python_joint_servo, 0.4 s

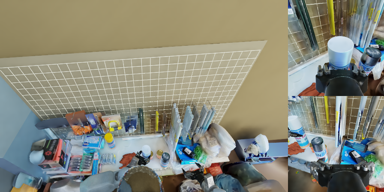R joints -110 77 72 137 17 -32 -39, 306 -323 198, 79 23 -56, 29 -96 1, 104. L joints 15 -46 51 -127 -71 25 -51, 427 -40 181, 68 -47 -56, -59 -80 -5, 64. Camera -55 -17 1283, 70 -3 -71, -8 -100 -3
right.servo_j([-1.920, 1.350, 1.252, 2.383, 0.299, -0.557, -0.687])
right.gripper.move(0.104)
left.servo_j([0.260, -0.811, 0.897, -2.213, -1.244, 0.437, -0.895])
left.gripper.move(0.064)

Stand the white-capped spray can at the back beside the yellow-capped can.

left.servo_j([0.273, -0.737, 0.863, -2.223, -1.271, 0.366, -0.949])
left.gripper.move(0.023)
